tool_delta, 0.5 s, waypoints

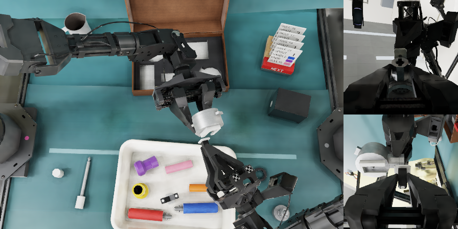R 62 606 109, -50 -3 87, -21 97 -9, 12. L 45 601 162, 28 0 -96, 94 21 27, 24. Camera 792, -2 95 30, 100 2 0

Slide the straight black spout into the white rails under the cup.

R498491500502499500488 L500500500500499500476
